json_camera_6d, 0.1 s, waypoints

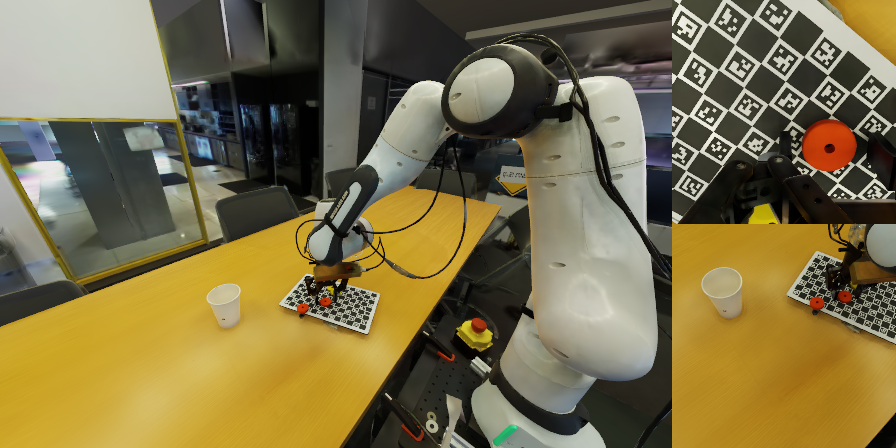R -34 253 772, -6 93 36, -96 5 -26, 57. Camera 591, 3 -90 -43
{"arm": {"position": [-0.034, 0.253, 0.772], "rotation": [0.262, 0.366, -0.893, -0.964, 0.046, -0.263], "gripper": 0.057}}

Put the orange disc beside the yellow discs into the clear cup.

{"arm": {"position": [-0.034, 0.253, 0.772], "rotation": [0.264, 0.365, -0.893, -0.962, 0.042, -0.268], "gripper": 0.018}}
